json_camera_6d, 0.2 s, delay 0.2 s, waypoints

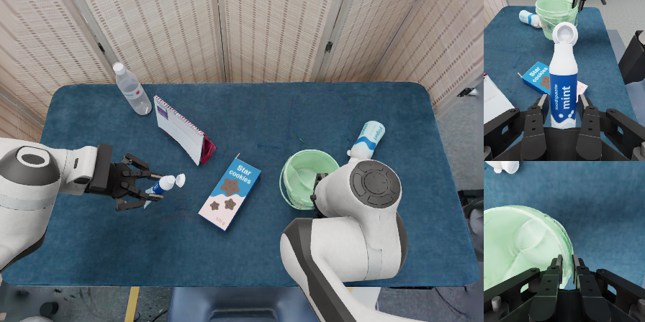R 187 107 717, 1 23 97, 3 97 -23, 12. L -209 64 705, 78 22 59, 3 92 -39, 37. Camera 896, -2 -38 -92
{"right": {"position": [0.187, 0.107, 0.717], "rotation": [0.999, -0.036, -0.003, 0.034, 0.972, -0.231], "gripper": 0.012}, "left": {"position": [-0.209, 0.064, 0.705], "rotation": [0.628, -0.317, -0.711, 0.028, 0.922, -0.386], "gripper": 0.037}}

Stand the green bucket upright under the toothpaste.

{"right": {"position": [0.132, 0.136, 0.767], "rotation": [0.999, -0.034, 0.003, 0.034, 0.973, -0.229], "gripper": 0.000}, "left": {"position": [-0.209, 0.064, 0.705], "rotation": [0.626, -0.318, -0.712, 0.030, 0.922, -0.386], "gripper": 0.000}}
